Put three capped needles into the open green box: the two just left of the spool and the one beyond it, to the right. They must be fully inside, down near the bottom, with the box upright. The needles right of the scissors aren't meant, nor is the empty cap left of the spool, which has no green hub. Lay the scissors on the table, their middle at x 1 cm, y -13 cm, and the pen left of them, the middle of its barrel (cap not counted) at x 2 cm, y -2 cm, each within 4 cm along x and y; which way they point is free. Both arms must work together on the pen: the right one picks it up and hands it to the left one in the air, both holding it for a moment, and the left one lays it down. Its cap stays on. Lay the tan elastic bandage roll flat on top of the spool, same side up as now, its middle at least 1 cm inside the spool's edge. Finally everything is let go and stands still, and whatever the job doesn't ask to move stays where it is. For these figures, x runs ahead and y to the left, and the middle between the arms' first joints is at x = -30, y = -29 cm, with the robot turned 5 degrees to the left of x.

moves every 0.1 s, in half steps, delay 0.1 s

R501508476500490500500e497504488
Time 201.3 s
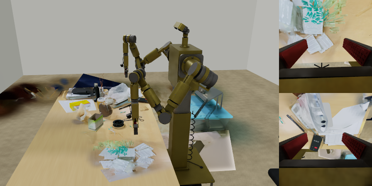C520 R468659801500600501489499599085e498632831 L492687588501600501491499600085e537657582

R503526416500464498500e487510454 L500500496
R513546353500436498500e481516418 L501500494
R528552326500424500500e482518400
R537544339500430500500e488514406
R530526390498452500500e493506433
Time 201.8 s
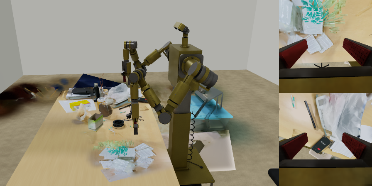C520 R473671766502600502439500579085e495635817 L492687588501600501491499600085e537657582

R513506457498482502500e499502474
R501498490
R498496498
R498494498
R496494500
R496494500
R498496498
R500498498
hold
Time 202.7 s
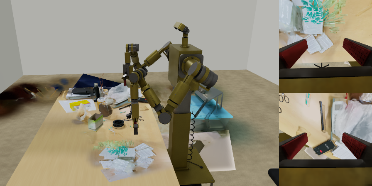C520 R475673760501600501433500574085e495636811 L492687588501600501491499600085e537657582

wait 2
R498522496e506510503
R497574486500498498500e519534514
R498630480500496496500e534558524
R506662485502494498500e545570531
R513654493502490500500e547564531
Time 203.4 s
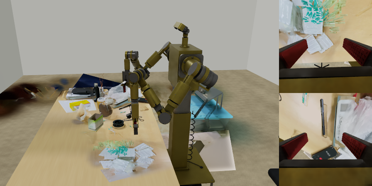C520 R474691756501600500431501573085e499643813 L492687588501600501491499600085e537657582

R514602499502492500500e534542520
R508540503e513516507
R502508500
R500512502
hold
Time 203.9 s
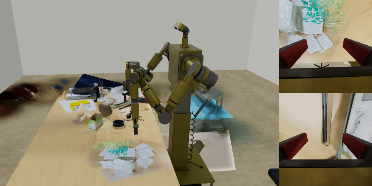C520 R476708756501600501429500570086e505651817 L492687588501600501491499600085e537657582

R498510502
R498510502
hold
R498506502
R498506502
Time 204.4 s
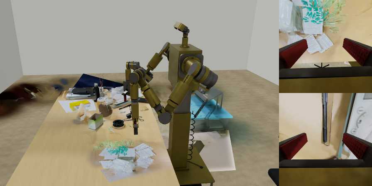C520 R476708755501600501429500570087e505651817 L492687588501600501491499600085e537657582

hold
R496508502
R496508502
hold
R496506500
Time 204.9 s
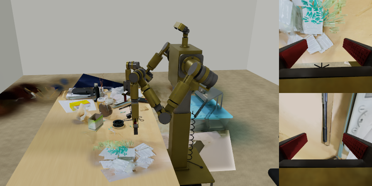C520 R476708756501600501429500570087e505650817 L492687588501600501491499600085e537657582

R496506500
hold
R496504502
R496504500
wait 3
R502504502500500500460
R504506504500500500460
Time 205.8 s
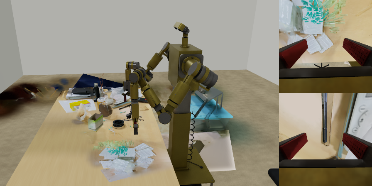C520 R476708756500600501428500569082e505650817 L492687588501600501491499600085e537657582

R506504505500502500460
R500500500500500500463
R500500500500500500483
R502504498
R502504500
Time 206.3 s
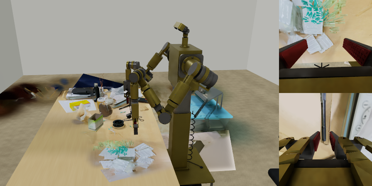C520 R476708757501600501429500570026e505650818 L492687588501600501491499600085e537657582

hold
hold
R502488498
R504478496
R505478494
R505478494
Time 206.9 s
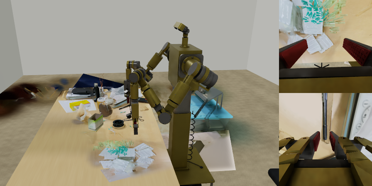C520 R477706756501600502429500570026e504650817 L492687588501600501491499600085e537657582

R505476494
R505476494e500504480
R503476494e500504480
R505476490
R504488496
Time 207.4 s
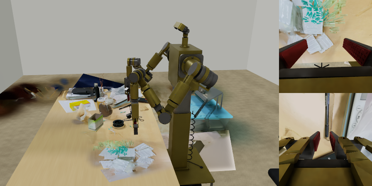C520 R478700755501600502429499570026e503649814 L492687588501600501491499600085e537657582

hold
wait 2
R498500500500502500500e500500498
R494500497500510502500e501502494
R488502497502520502500e501502490
R484502496502528504500e502504484
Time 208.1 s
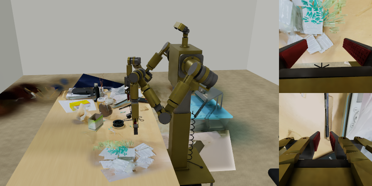C520 R478699754500600502433499574026e503649812 L492687588501600501491499600085e537657582

R480502496501534506500e504506480
R479502494503542506500e505508474
R479502494503548506500e503506470
R477500494501552508500e505508470
R476500496501556508500e507508469
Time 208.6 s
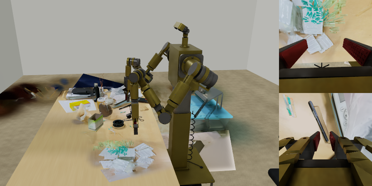C520 R472699753495600505467493594026e504651806 L492687588501600501491499600085e537657582

R478502496503558508500e508508467
R478500496503560510500e508508465
R480500496501560512500e510508465
R484500498501560512500e512508467
R486498499501558510500e510506465
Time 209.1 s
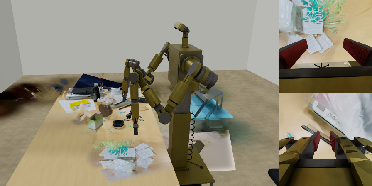C520 R466699753489599512525491597026e506653797 L492687588501600501491499600085e537657582

R488498499501556510500e510504467
R492498499501554510500e509504471
R494498499499548510500e509504473
R494498499499542510500e508504477
R496498500501536508500e508502479
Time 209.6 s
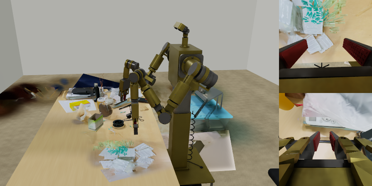C520 R463698753486597519572497569026e508654789 L492687588501600501491499600085e537657582

R498498500501528506500e506500483
R500498500499520506500e505502488
R500498500500512504500e505502492
Re500500496
hold
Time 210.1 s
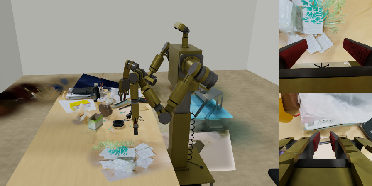C520 R462697753485597522583500556026e510654786 L492687588501600501491499600085e537657582

hold
hold
hold
R500502500500500500540
R500502500500500500540
R500500500500500500534
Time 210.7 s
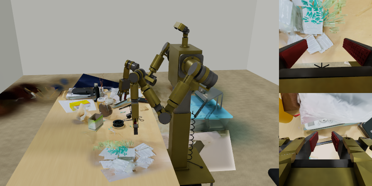C520 R462697753485597522583500556046e510654786 L492687588501600501491499600085e537657582

R500500500500500500515
R500500500500500500505
hold
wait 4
R495506508
R490512515
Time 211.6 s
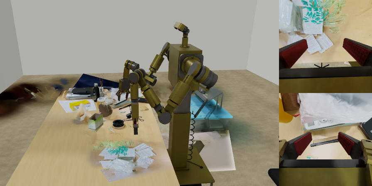C520 R462698753485596522583500556069e510654786 L492687588501600501491499600085e537657582

R495510512
R495508512e487494525
R493508513e485492531
R490506517
R493506513
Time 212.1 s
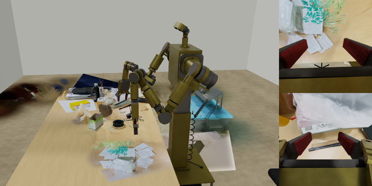C520 R461701757486597522583499556069e508654791 L492687588501600501491499600085e537657582

R493504513
R493504513
R495504510
R495502510e490492517
R495500510e490490517
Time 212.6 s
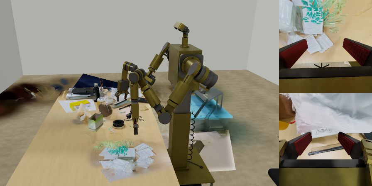C520 R459702760486597522583499556069e508654795 L492687588501600501491499600085e537657582

R493500511
R495500508
R497500506
R497500506
R497500506
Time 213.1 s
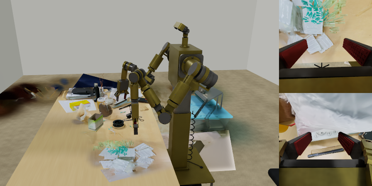C520 R458702762486596522583499556069e507653797 L492687588501600501491499600085e537657582

R498500504
R498500504
R498500504
R498500504
R496500504
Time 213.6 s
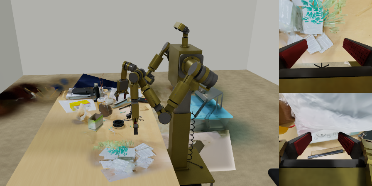C520 R457702763486596522583499556069e506653798 L492687588501600501491499600085e537657582

R496500504
R498500504
R498500504
R498500504
R498500504
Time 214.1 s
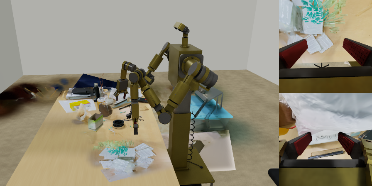C520 R457702764486596522583499556069e506653799 L492687588501600501491499600085e537657582

R497500506
R498500504
hold
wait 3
R497500506500506500500
R495500510500512500500
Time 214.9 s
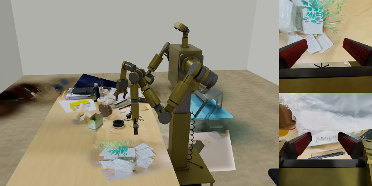C520 R456702765486597522584499555069e506653799 L492687588501600501491499600085e537657582

R495500510500514500500
R495500508500512500500
R495500508500508500500
R495500508500506500500
R495500506500506500500
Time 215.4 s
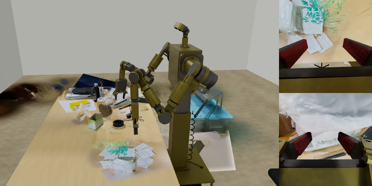C520 R455702767488597523588500547069e506653799 L492687588501600501491499600085e537657582

R497500506500506500500
R497500506
R498500504500504500500
R498500504e493492507
R498500504e493492509
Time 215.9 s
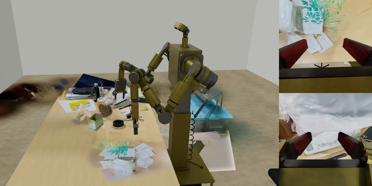C520 R454702769490597524591499542069e505652799 L492687588501600501491499600085e537657582

R497500506500502500500
R498500504
R498500504
R498500504500502500500
R498500504
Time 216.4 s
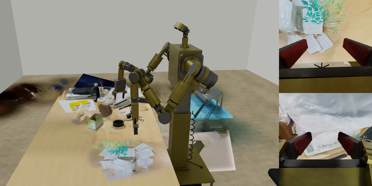C520 R453702770490597524591499541069e505651800 L492687588501600501491499600085e537657582

R498500504500504500500
R498500504
R498500504
R498500504
hold
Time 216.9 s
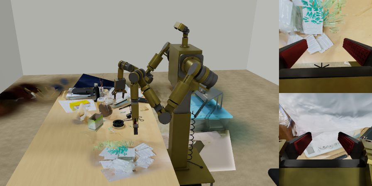C520 R453702771490597524592500540069e504651800 L492687588501600501491499600085e537657582

hold
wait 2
R505494492
R510490485
R510486481
R510486481
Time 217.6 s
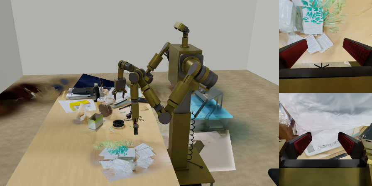C520 R454701769490597524592499539069e504651799 L492687588501600501491499600085e537657582

R512486481
R512486481
R505492488
hold
hold
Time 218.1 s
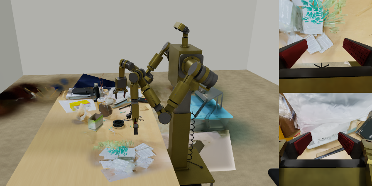C520 R456698766490597524592499539069e504650796 L492687588501600501491499600085e537657582

hold
Re500498500
R500500498500492498500e500498502
R502500496500482496500e497498506
R505502494499476494500e497498510
R505502494499468494500e499500514
R505502492499460492500e496498518
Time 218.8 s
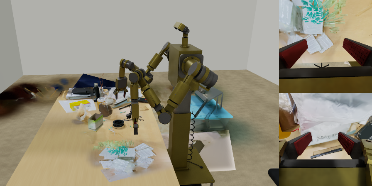C520 R457698765490597522585496553069e504650797 L492687588501600501491499600085e537657582

R507502491497456490500e496496518
R509502491497452490500e496498522
R513504489499448492500e497498524
R517504490499444490500e497498524
R519502490499440490500e497496526
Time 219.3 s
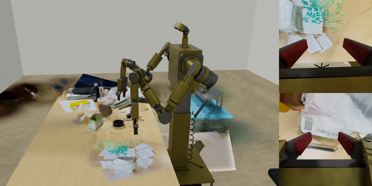C520 R460699761491599515545491589069e503649804 L492687588501600501491499600085e537657582

R521502490497440490500e497496528
R523504492497440490500e497496526
R525504493497438490500e497496528
R527502493499440492500e497494526
R529502493497442492500e497494524
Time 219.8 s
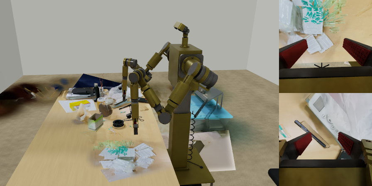C520 R466700759494600508492492599069e502648810 L492687588501600501491499600085e537657582

R529502495497446492500e499496524
R528502499499450494500e500494522
R528502499497454494500e500496520
R526502499497460494500e500496518
R522502498498466496500e499494514
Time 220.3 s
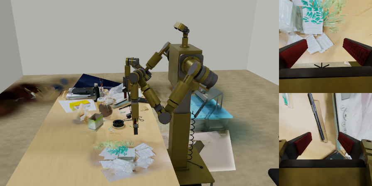C520 R474700757499600502442498581069e502646816 L492687588501600501491499600085e537657582

R518502500498472496500e499496512
R514500499498480496500e499498508
R506500501498488498500e500498504
Re500500502
hold
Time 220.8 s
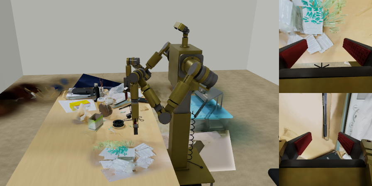C520 R477700757502600501429500570069e501646818 L492687588501600501491499600085e537657582

hold
hold
hold
R500510500500500500460
R500518498500500500460
R502516500502500500469
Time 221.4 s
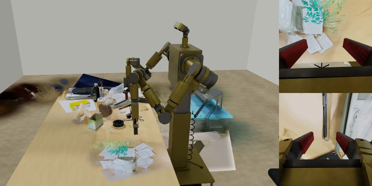C520 R477701756501600501429501570050e502646818 L492687588501600501491499600085e537657582

R502514502502500500489e513518491
R500514500500500500506e515522492
R502516498
R500514500
R500510500
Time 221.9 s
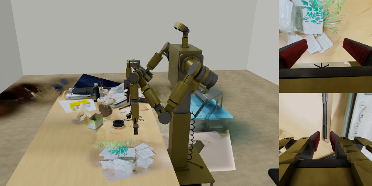C520 R477705756501600501429500570027e504650817 L492687588501600501491499600085e537657582

R500510500
R500510500
R500508502
R500508500
R500508500e509512495
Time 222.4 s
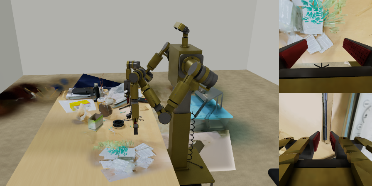C520 R477708756501600501429500570027e505651817 L492687588501600501491499600085e537657582

R502506500e509512495
R502504498
R500504500
R500506500
R500506500
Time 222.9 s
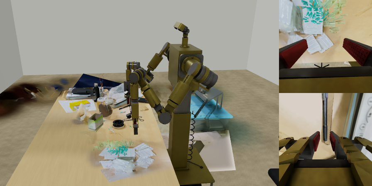C520 R477709756501600501429500570027e506652817 L492687588501600501491499600085e537657582

R500504502
R500504502
R500506500
R500506500
R500504500
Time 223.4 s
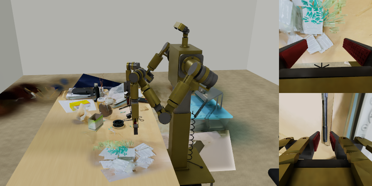C520 R477710756501600501429500570027e506653817 L492687588501600501491499600085e537657582

R500504500
R500504500
R500504500
hold
hold
